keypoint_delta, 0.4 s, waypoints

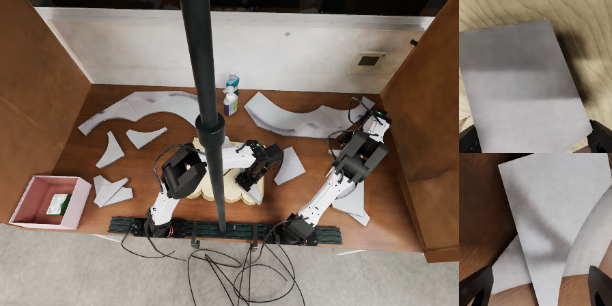R 529 877 491, 2 100 2, 61 1 -80, 65. L 81 860 340, 1 100 1, 70 -1 71, 73. Camera 916, 0 87 48, 100 1 0

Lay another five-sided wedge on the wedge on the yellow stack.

R502516500493502497497500489 L500505495469500471525499530
